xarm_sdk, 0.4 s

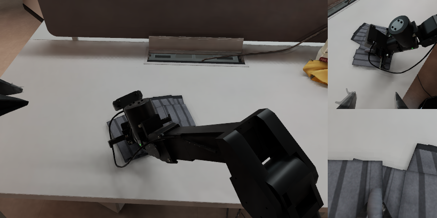R 481 82 29, 73 36 -57, 49 -87 7, 12. L 305 244 288, 51 -67 -54, -79 -61 1, 38. Camera -33 -36 608, 71 5 -70, 7 -100 0
right.set_servo_cartesian([481.3, 82.1, 29.1, 172.6, -54.6, 35.4])
right.set_gripper_position(117)
left.set_servo_cartesian([305.1, 243.6, 288.5, 178.5, -57.3, -51.3])
left.set_gripper_position(365)

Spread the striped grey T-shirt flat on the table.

right.set_servo_cartesian([467.4, 137.3, 36.7, 170.8, -49.7, 31.4])
right.set_gripper_position(0)
left.set_servo_cartesian([305.1, 243.7, 288.4, 178.4, -57.2, -51.2])
left.set_gripper_position(358)
